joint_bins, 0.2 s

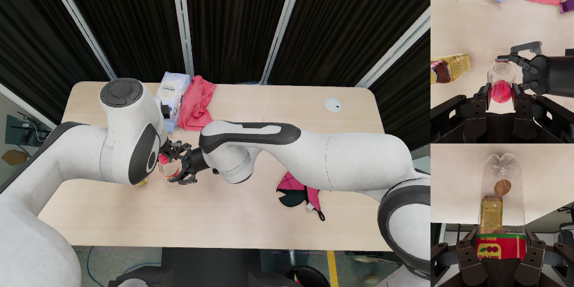R joints -33 47 64 -130 49 155 6, 419 154 123, -20 84 -50, -97 -23 0, 58. L joints 12 -18 -24 -144 -9 127 -57, 423 158 253, 0 -1 -100, 13 -99 1, 28. Camera 206 2 902, 38 1 -93, 5 -100 1

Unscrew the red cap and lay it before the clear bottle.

128 128 128 128 128 128 128 55 137 126 120 129 124 126 70 0
